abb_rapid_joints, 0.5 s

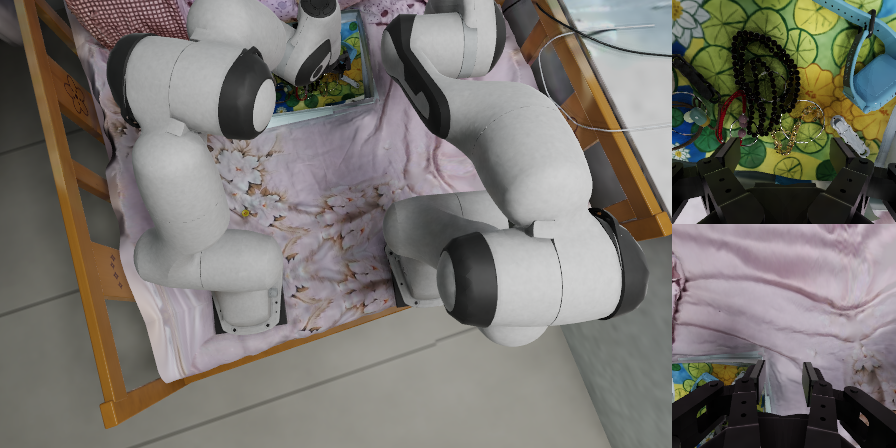R joints -3 -34 -2 -159 -1 125 43, 340 -249 274, 0 0 -100, -100 4 0, 34. L joints -12 25 -15 -132 16 155 -95, 455 -36 57, 1 0 -100, 16 -99 0, 79. Camera -102 9 1214, 15 -2 -99, -14 -99 0
T_ROB_R: MoveAbsJ [-3.5,-33.8,-1.7,-159.1,-1.0,125.1,43.2], vmax, fine, tool0;
T_ROB_R: g_MoveTo 33.8;
T_ROB_L: MoveAbsJ [-12.2,24.7,-15.4,-132.1,16.5,155.4,-95.4], vmax, fine, tool0;
T_ROB_L: g_MoveTo 78.7;

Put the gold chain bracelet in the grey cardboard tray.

T_ROB_R: g_MoveTo 33.6;
T_ROB_L: MoveAbsJ [-7.3,3.7,-21.7,-143.8,2.8,147.1,-85.4], vmax, fine, tool0;
T_ROB_L: g_MoveTo 84.6;
